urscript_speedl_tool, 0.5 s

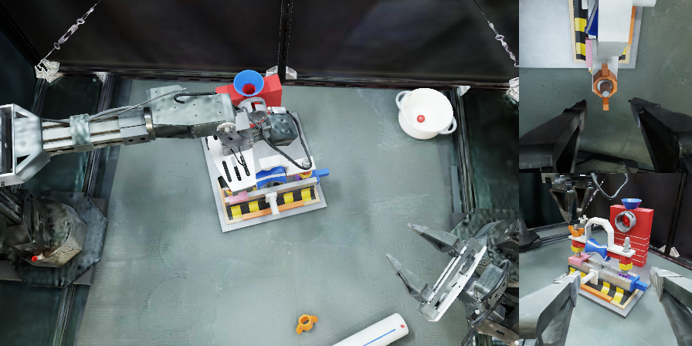R 241 723 148, -77 -4 64, 64 -4 77, 59. L -59 754 289, 1 100 -1, 32 -1 -95, 36. Camera 943, 0 93 36, 100 0 0

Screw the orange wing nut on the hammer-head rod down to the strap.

speedl(in_tool([0.000, 0.000, 0.000, 0.00, 0.00, 0.00]), a=5) # right
rq_move(0) # right
speedl(in_tool([0.000, -0.001, 0.040, 0.00, 0.01, 0.04]), a=5) # left
rq_move(98) # left
